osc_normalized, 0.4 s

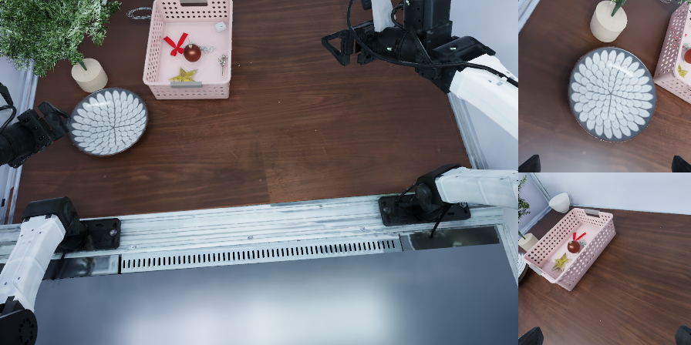R 314 -219 242, 65 61 -46, 52 -79 -31, 94. L 173 389 196, 66 -9 -75, 30 -88 37, 93. Camera -231 -8 843, 39 -2 -92, -8 -100 -1

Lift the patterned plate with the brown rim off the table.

[0.000, 0.000, 0.000, 0.000, 0.000, 0.000, -0.99, 0.001, 0.144, -0.304, -0.361, 0.211, 0.198, -0.34]
